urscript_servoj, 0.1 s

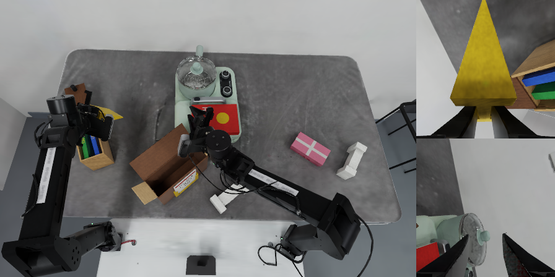R joints 50 89 61 19 18 -66, 367 42 274, 85 49 -22, 35 -21 91, 30. L joints 9 76 68 -37 2 115, 383 367 223, 67 11 -73, -72 30 -62, 10. Camera 4 11 941, 39 -3 -92, 2 -100 4
servoj([0.8727, 1.5606, 1.0605, 0.3290, 0.3147, -1.1491]) # right
rq_move(165) # right
servoj([0.1610, 1.3340, 1.1912, -0.6429, 0.0267, 1.9997]) # left
rq_move(227) # left

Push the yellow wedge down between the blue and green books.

rq_move(164) # right
servoj([0.1978, 1.3263, 1.2407, -0.7308, -0.0020, 2.3325]) # left
rq_move(255) # left
